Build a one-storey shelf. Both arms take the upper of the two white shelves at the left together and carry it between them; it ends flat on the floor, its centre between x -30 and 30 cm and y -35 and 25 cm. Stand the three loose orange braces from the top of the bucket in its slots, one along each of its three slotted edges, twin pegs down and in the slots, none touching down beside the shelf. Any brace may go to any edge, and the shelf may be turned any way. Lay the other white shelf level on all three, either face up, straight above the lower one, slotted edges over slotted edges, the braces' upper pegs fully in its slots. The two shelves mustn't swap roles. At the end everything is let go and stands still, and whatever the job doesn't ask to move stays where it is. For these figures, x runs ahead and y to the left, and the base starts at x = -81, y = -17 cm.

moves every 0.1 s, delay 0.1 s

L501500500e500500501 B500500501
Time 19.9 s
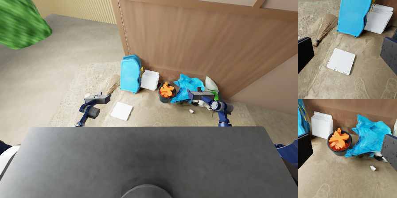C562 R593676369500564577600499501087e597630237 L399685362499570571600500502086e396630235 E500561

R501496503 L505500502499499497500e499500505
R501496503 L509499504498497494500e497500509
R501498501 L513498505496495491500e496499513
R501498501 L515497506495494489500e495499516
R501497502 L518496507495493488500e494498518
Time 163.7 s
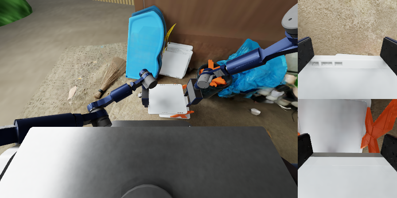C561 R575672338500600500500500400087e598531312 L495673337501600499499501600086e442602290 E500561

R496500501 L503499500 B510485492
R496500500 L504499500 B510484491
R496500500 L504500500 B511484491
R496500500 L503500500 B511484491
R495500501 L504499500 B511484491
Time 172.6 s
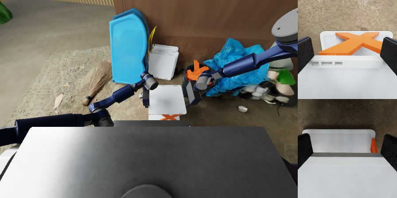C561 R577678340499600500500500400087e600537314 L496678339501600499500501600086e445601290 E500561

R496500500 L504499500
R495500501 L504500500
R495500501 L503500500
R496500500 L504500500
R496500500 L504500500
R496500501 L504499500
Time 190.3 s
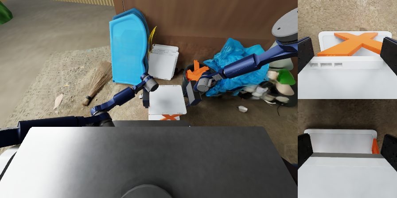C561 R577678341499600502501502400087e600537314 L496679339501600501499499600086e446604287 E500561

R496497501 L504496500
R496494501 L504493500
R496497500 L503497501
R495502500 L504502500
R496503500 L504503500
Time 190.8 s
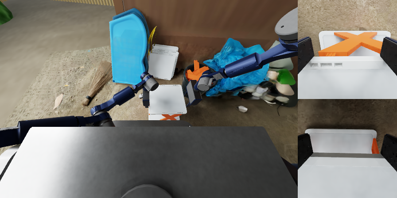C561 R577677341499600502501502400087e600536314 L496677339501600501499499600086e446603287 E500561

R496502501 L503502500
R495501501 L503500500
R495501500 L504500500
R496500500 L504500500
R496500501 L503499500
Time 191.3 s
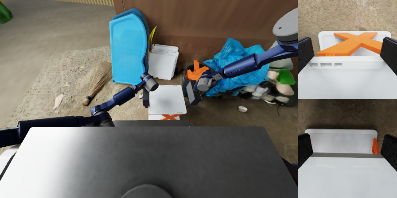C561 R577678341499600502501502400087e600537314 L496678339501600501499499600086e446604287 E500561

R495500501 L503500500
R495500500 L504500500
R496500500 L504499500
R496500500 L503499500
R496500500 L503500500
R495500500 L504500500
R495500500 L504499501
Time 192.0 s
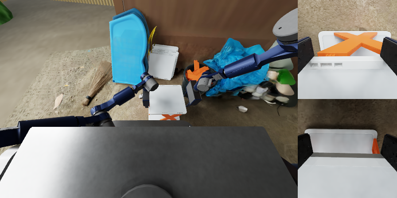C561 R577678341499600502501502400087e600537314 L496678339501600501499499600086e446604287 E500561

R496500501 L503499501
R496500501 L504500500
R496500500 L504500500
R496500500 L503499500
R495500501 L503499500
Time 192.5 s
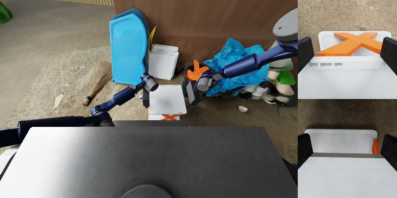C561 R577678341499600502501502400087e600537314 L496678339501600501499499600086e446603287 E500561

R495500500 L504500500
R496500500 L504500500
R496500501 L503499500
R495500501 L503499500
R496500500 L504500500
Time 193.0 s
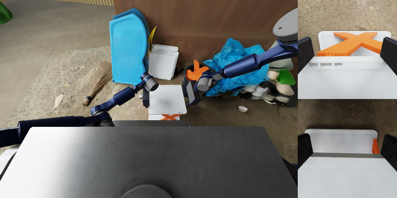C561 R577678341499600502501502400087e600537314 L496678339501600501499499600086e446603287 E500561

R496500500 L504500500
R495500501 L503500500
R495500500 L503499500
R496500500 L504499500
R496500500 L504500500
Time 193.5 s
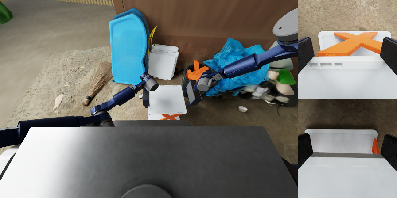C561 R577678341499600502501502400087e600537314 L496678339501600501499499600086e446603287 E500561

R495500500 L503500500
R496500501 L503499500
R496500501 L504499500
R495501500 L504500500
R495501500 L503501500
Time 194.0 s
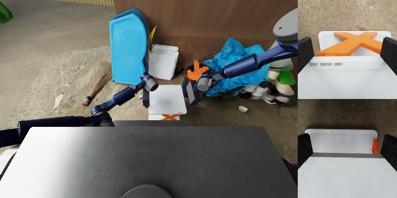C561 R577678341499600502501502400087e600537314 L496678339501600501499499600086e446604287 E500561

R496501501 L503501500
R496502501 L504501500
R496502500 L504502500
R496502500 L503502500
R495502500 L504501500
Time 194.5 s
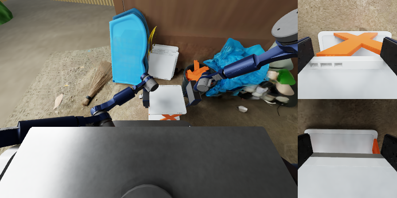C561 R577679341499600502501502400087e600537314 L496679339501600501499499600086e446604287 E500561

R495502500 L504501500
R496502501 L503501501
R496502501 L503501501
R495502500 L504502500
R495502500 L504502500e504502496
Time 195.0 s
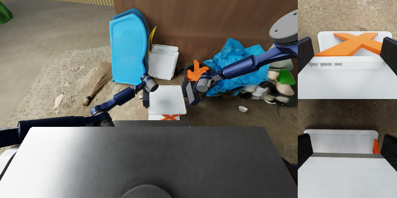C561 R577680341499600502501502400087e600538314 L496680339501600501499499600086e446604287 E500561

R496502500 L504502500
R496502500 L504502500
R495502500 L504500501
R495501501 L504499501
R496500501 L504500500
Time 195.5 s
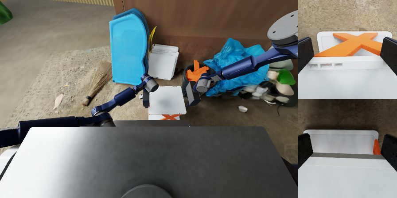C561 R577681341499600502501502400087e600539314 L496680340501600502499498600086e447603286 E500561

R496500500 L503500500
R495500500 L503500500
R495500500 L504500500
R496500500 L504499500
R496500500 L504499500
R495500500 L503500500
R495500500 L503500501
R496500500 L504500500
R496500500 L504499500
R495500500 L503499500
R495498500 L503498500
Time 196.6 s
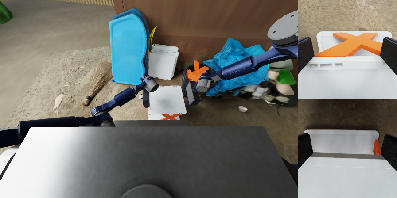C561 R577681341499600502501502400087e600539314 L496680340501600502499498600086e447603286 E500561

R496496500 L504496501
R496495500 L504494500
R496495500 L503494499
R495493500 L503493500
R495492500 L504492501
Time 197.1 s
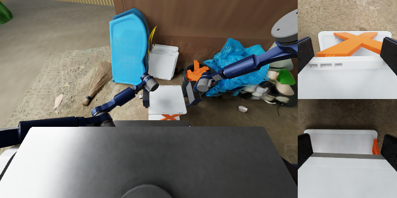C561 R577679341499600502501502400087e600537314 L496678339501600501499499600086e447604286 E500561

R496492501 L504491500
R496491500 L503490500
R496495500 L503494500
R496499501 L504498500
R495500500 L504500500
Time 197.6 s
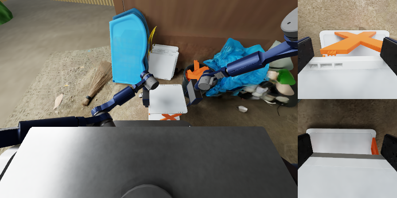C561 R577675341499600502501502400087e601534313 L496675339501600501499499600086e447603286 E500561

R496500500 L503500500
R496500501 L503499500
R495500501 L503499500
R495500500 L503500500
R496500500 L504500500
R496499501 L504499500
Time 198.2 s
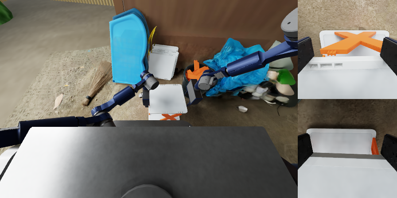C561 R577675341499600502501502400087e601534313 L496675339501600501499499600086e447603286 E500561

R495500500 L503499500
R496500500 L503500500
R496500500 L504500500
R496500500 L503500500
R496500500 L503499500
R496500501 L504499500
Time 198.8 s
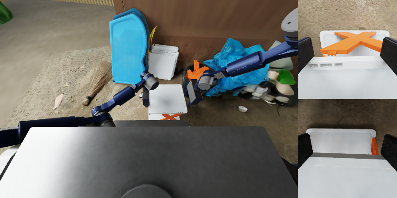C561 R577675341499600502501502400087e601534313 L496675339501600501499499600086e447604286 E500561

R495502500502500501500 L503501500502500499500
R495503500504500501500 L503502500504500499500
R495503500503499501500 L503503499
R495503500 L503503500
R496503500 L503503500
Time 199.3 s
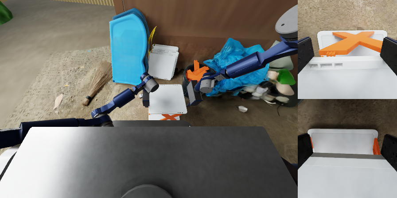C561 R577676340499600505500505400087e598533313 L496676339501600505500495600086e447606284 E500561

R495503500 L504502500
R495501500 L504501500
R496500501 L503500500
R496500501 L503500500
R495500501 L503500500
R495500500 L503499500
R496500500 L504499500
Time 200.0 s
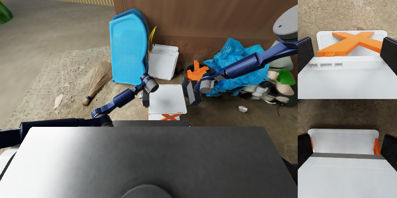C561 R577677341499600506500506400087e598534314 L496676339501600505500495600086e447606284 E500561

R496500501 L504500500
R495500501 L503500500
R495500500 L503499500
R496500500 L503499500
R496500500 L503500500
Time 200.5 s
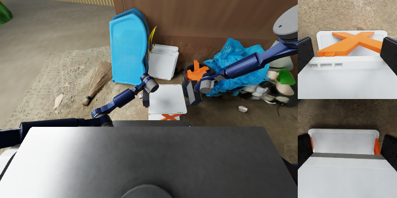C561 R577677341499600506501506400087e598534314 L496676339501600505499495600086e447606284 E500561

R495500500 L503500500
R495500500 L504500500
R496501500 L504501499
R496503499 L503502498
R495504499 L503502500
R495503500 L504503500
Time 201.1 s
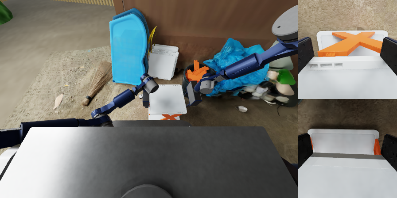C561 R577677341499600506501506400087e598534314 L496677339501600505499495600086e446606284 E500561

R495503500 L503503500
R495503500 L503502500
R495501501 L504501501
R496500501 L504500501
R496500500 L503499500
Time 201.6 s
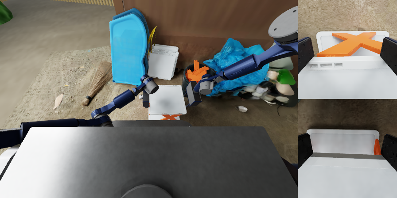C561 R577679340499600506501506400087e597535314 L496679339501600505499495600086e446606284 E500561

R495500500 L503500500
R495500500 L503500500
R495500500 L503499500
R496500501 L504499500
R496500501 L504500500
R495500500 L503500500
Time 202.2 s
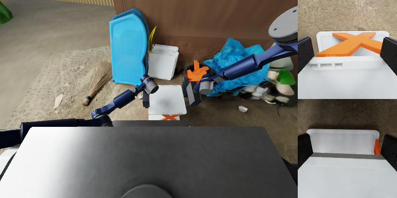C561 R577679340499600506501506400087e598535314 L496678339501600505499495600086e446606284 E500561

R495500500 L503499500
R496500500 L504499500
R495500500 L504500500
R495500500 L503500500
R496500501 L503500500
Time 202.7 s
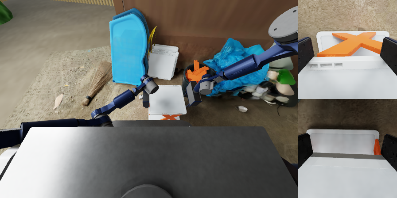C561 R577679340499600506501506400087e597535314 L496679339501600505499495600086e446606284 E500561

R496500501 L504499500
R495500500 L504499500
R495500500 L503500500
R495501500 L503500500
R496502500 L503501500
R496502501 L503501500
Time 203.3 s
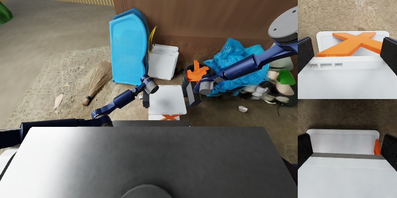C561 R577679340499600506501506400087e597536314 L496679339501600505499495600086e446606284 E500561

R495502501 L504501500
R495502500 L504502501
R495501500 L503502501
R496501500 L503501500
R496502500 L504501500
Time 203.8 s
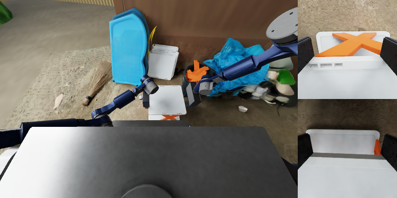C561 R577680340499600506501506400087e597536314 L496680339501600505499495600086e446606284 E500561

R495503501 L504502500
R495503500 L503502500
R496502500 L503501500
R496502500 L504501501
R495501500 L504501501e505500497
